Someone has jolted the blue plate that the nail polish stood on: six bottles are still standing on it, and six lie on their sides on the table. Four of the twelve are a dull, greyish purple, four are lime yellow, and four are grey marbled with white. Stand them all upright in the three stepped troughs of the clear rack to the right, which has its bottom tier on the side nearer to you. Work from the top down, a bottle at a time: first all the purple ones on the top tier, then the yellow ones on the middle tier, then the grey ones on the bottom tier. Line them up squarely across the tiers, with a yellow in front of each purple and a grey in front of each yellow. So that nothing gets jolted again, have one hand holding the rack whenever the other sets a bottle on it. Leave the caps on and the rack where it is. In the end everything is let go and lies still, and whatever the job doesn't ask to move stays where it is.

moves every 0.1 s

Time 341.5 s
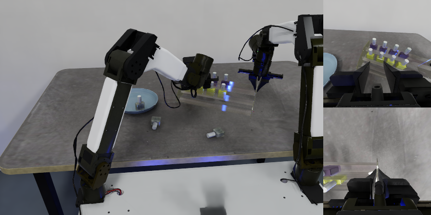C532 R604629481508598516592499462004 L537618484512550586599488493037

L466502500493488499500
L467502500493488499500
L466502501493487499500
L466502501494487499500
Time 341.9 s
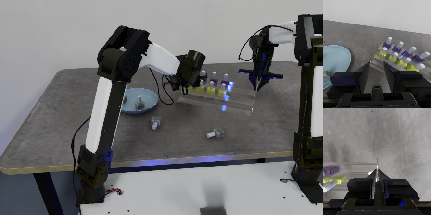C532 R604629481508598516592499462004 L525619485500558582599487509037

L466501501495487499500
L467500501495487499500
L466500500495487499500
L466500500496486499500
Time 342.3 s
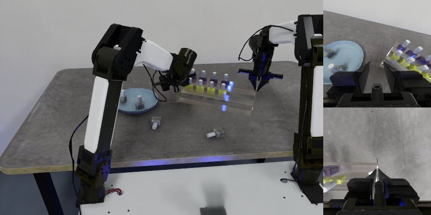C532 R604629481508598516592499462004 L512621485490564576596487524037

L466499501496486500500
L467499501496486500500
L466499501496486500500
L466499500497486501500
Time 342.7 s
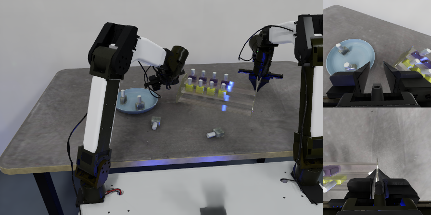C532 R604629481508598516592499462004 L500622486478568570591488540037

L466499500497486501500
L466499500498486501500
L466500501498486501500
L469500501498486502500
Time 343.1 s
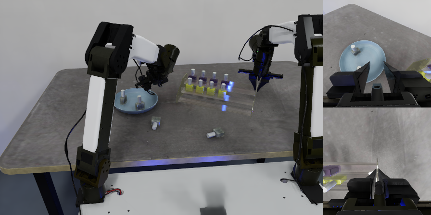C532 R604629481508598516592499462004 L488622486467571563583489555037

L472500500497486502500
L478500499497486503500
L482500498498486503500
L486500497498486503500
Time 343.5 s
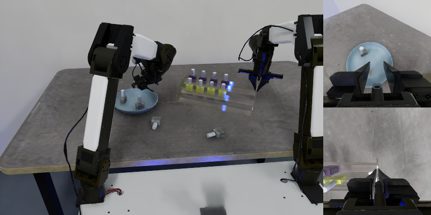C532 R604629481508598516592499462004 L481623487457573554573492568037

L486499497499485504500
L486498497499485504500
L486498497499485504500
L485498497499486505500
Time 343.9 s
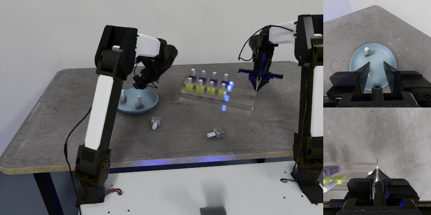C532 R604629481508598516592499462004 L478623487447572545560495580037

L485499496499486505500
L486499496499486506500
L486498496499486506500
L489497496499491505500
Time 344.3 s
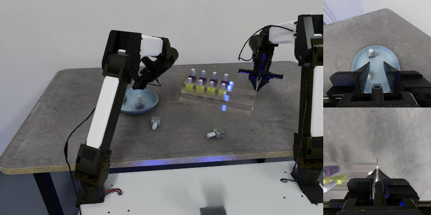C532 R604629481508598516592499462004 L474624487438571535547498588037

L489497496500491505500
L489496497500490506500
L490498496499492506500
L489498496499491506500
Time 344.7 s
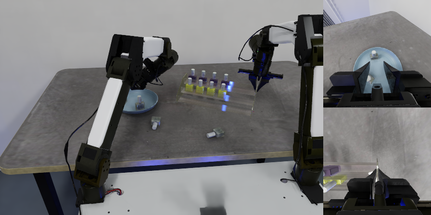C532 R604629481508598516592499462004 L472624487433569528538500593037

L488496497500490507500
L489497496500492506500
L492497495499496505500
L496495498500499503500
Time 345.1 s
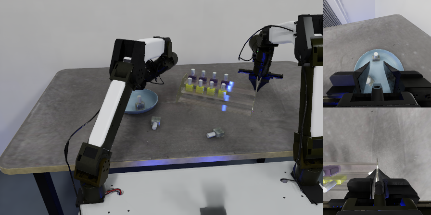C532 R604629481508598516592499462004 L470624486429567522530500595037

L496496498500500503500
L497496498500500503500
L497496499500500503500
L497496499
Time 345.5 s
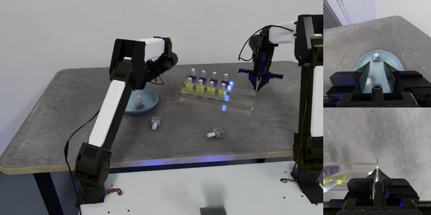C532 R604629481508598516592499462004 L469623486428565522530501595037

L498498499
hold
hold
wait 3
L493506502
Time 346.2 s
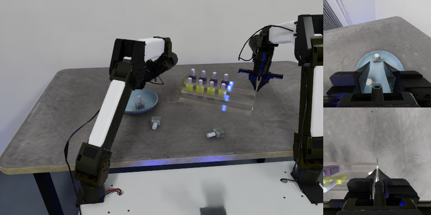C532 R604629481508598516592499462004 L469623486427565522530501595037

L486512505
L482515508500499500500
L483515509
L487513507
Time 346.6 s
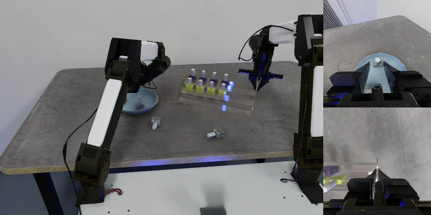C532 R604629481508598516592499462004 L462629487427565521529502596037

L490511506
L493506506
L494505505
L495504504
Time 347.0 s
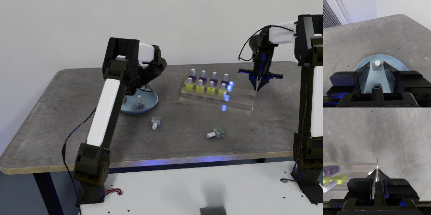C532 R604629481508598516592499462004 L459632488427565521529502596037

L496503503
L498501503501500500470
L500500502501500500470
L500500502501500500483
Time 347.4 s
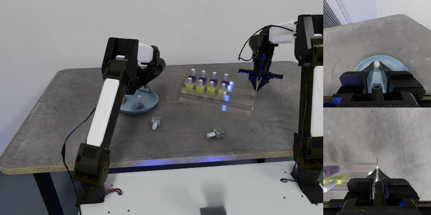C532 R604629481508598516592499462004 L458632489427565521529502596015

L501500502501500500493
L501500502501501500493
L500500501500501500493
L505490501499503498490
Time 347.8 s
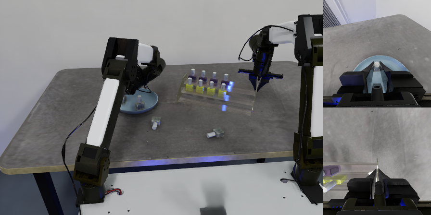C532 R604629481508598516592499462004 L458632489427564522529501596015

L510479501498506497490
L519471501496512494490
L526471501495516493490
L519485500496511495490
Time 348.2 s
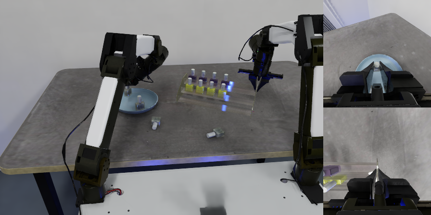C532 R604629481508598516592499462004 L465622490434569529542502591015

L509496500497505497490
L502502500
L500502500
L500502499
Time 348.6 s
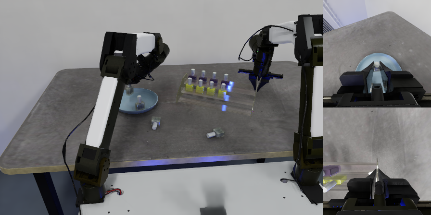C532 R604629481508598516592499462004 L466621490436571530545503589015

L501503499
L501502500
hold
hold
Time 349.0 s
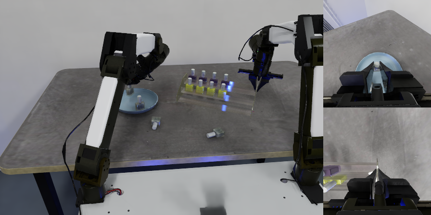C532 R604629481508598516592499462004 L466622490436571529545504589015

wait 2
L503498501500503499490
L507496501499505499490
L514493501499509497490
L519491501498512496490
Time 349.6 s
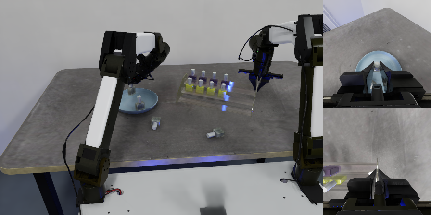C532 R604629481508598516592499462004 L468621490439573531550505587015

L525489502498516495490
L528490502497519495490
L531491503498521495490
L532491503498521495490
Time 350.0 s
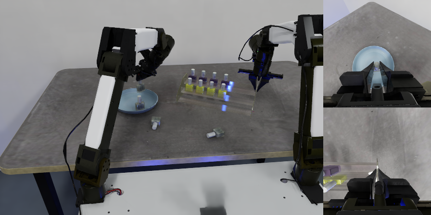C532 R604629481508598516592499462004 L479617491454578542570503571015

L532492503499521496490
L533492503500521497490
L533492504501522497490
L533492504502522497490
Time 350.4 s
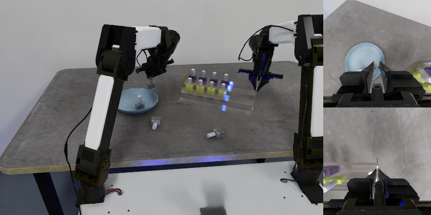C532 R604629481508598516592499462004 L490616491468581550585501553015

L532492504503522497490
L533492504504522498490
L534492504505522498490
L535492504505521498490
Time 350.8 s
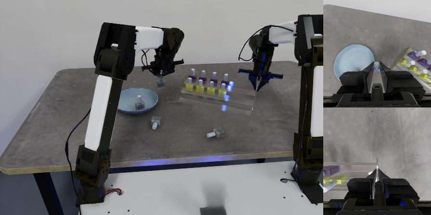C532 R604629481508598516592499462004 L503614492487579559597498525015

L535492504506521498490
L534492504507521499490
L534493504507522499490
L535493504508522499490
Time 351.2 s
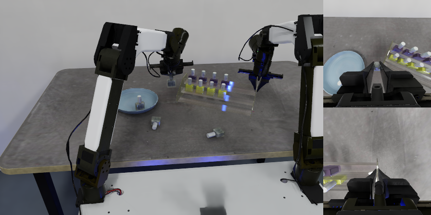C532 R604629481508598516592499462004 L515613493503576565600497499015

L535495504509521499490
L535496504510521500490
L531500504510519500490
L528504504509517499490
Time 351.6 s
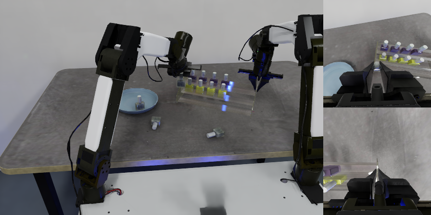C532 R604629481508598516592499462004 L525615493519570569597499474015

L522510503508514499490
L519513502507512499490
L513515502505508499490
L509515502504504498490
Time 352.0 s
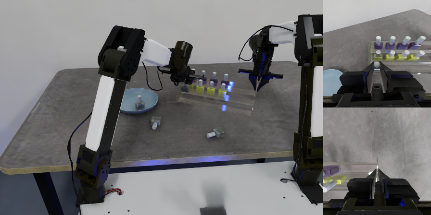C532 R604629481508598516592499462004 L530622493526567570593502463015

L507514502503502498490
L506511502502502498490
L506507502502502498490
L505505501502502498490
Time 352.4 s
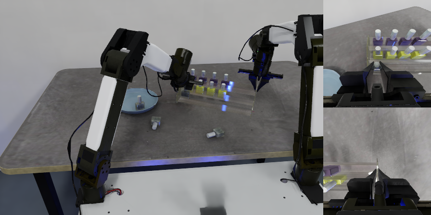C532 R604629481508598516592499462004 L530628493527566570593502463015

L505504501502502498490
L505503502502501498490
L504503502502501498490
L504504501502501498490
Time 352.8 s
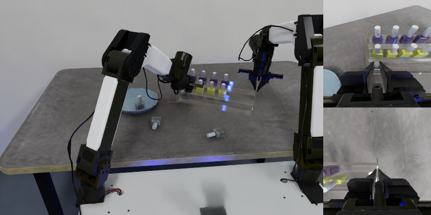C532 R604629481508598516592499462004 L530630493527566570593503462015

L504503501501501498490
L504500501501501498490
L504498501
L504498500
L504498500
L504498500
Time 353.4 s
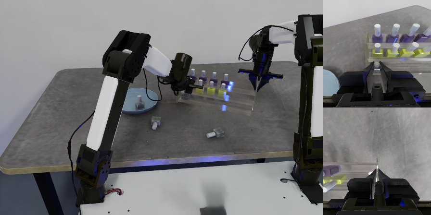C532 R604629481508598516592499462004 L530631494527566570593502462015

L503498500
L502499500
hold
hold
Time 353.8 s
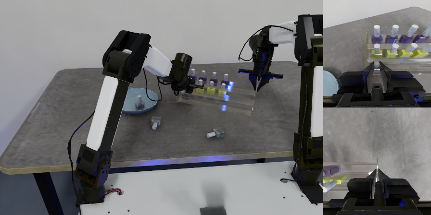C532 R604629481508598516592499462004 L531631494528565571592502462015

hold
hold
hold
L500500500500500500520
L500500500500500500520
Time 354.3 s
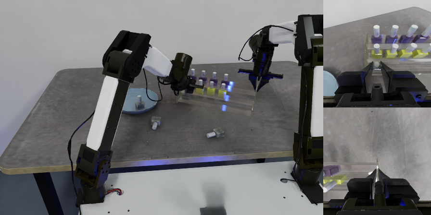C532 R604629481508598516592499462004 L531631494528565571592502461026

L500500500500500500514
hold
hold
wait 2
L496487493
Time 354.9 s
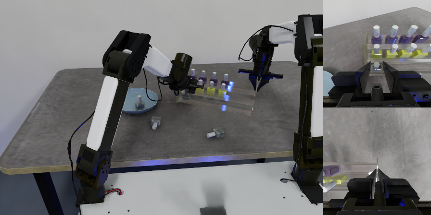C532 R604629481508598516592499462004 L531630493528565571592502461033

L492474487499498500500
L484474485499495499500
L478486484497491500500
L471498485496489501500
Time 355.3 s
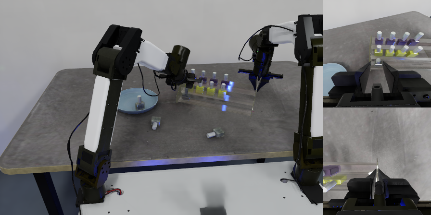C532 R604629481508598516592499462004 L526622487525566571594500467033

L470499486497488501500
L470498487498488501500
L470499488498488501500
L469500488498488500500
